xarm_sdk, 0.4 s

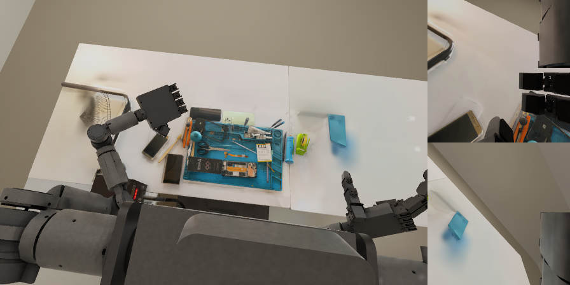R 250 -449 307, 93 1 -37, -2 100 -2, 162, tips -100 4 163, -213 -171 120, -192 -197 119, -51 -80 42, -35 -102 40. L 438 300 187, 21 40 -89, 96 -24 12, 39, tips -108 56 142, -114 94 142, -91 113 145, -47 84 40, -29 104 40. Camera 87 50 1035, 29 4 -96, 14 -99 0
right.set_servo_cartesian([249.9, -448.9, 306.8, -177.6, 68.2, -176.9])
right.set_gripper_position(850)
right.move_thumb(-100.5, 3.8, 163.2)
right.move_index(-212.6, -170.7, 119.7)
right.move_middle(-192.4, -197.2, 119.4)
right.move_ring(-51.5, -80.1, 41.9)
right.move_little(-35.2, -101.5, 40.1)
left.set_servo_cartesian([438.1, 299.7, 186.7, 172.5, -25.6, 79.4])
left.set_gripper_position(199)
left.move_thumb(-108.2, 55.9, 141.8)
left.move_index(-113.8, 94.3, 142.1)
left.move_middle(-91.3, 112.6, 144.7)
left.move_ring(-47.0, 83.8, 39.5)
left.move_little(-29.0, 103.8, 39.9)

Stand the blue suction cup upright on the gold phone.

right.set_servo_cartesian([249.8, -448.9, 306.9, -177.6, 68.2, -176.9])
right.move_middle(-192.0, -196.9, 119.8)
right.move_ring(-51.8, -80.3, 41.0)
left.set_servo_cartesian([429.7, 208.3, 116.9, 179.2, -16.5, 91.2])
left.set_gripper_position(189)
left.move_thumb(-108.1, 55.8, 141.8)
left.move_index(-113.7, 94.3, 142.1)
left.move_ring(-47.3, 84.0, 38.7)
left.move_little(-29.1, 104.0, 39.2)
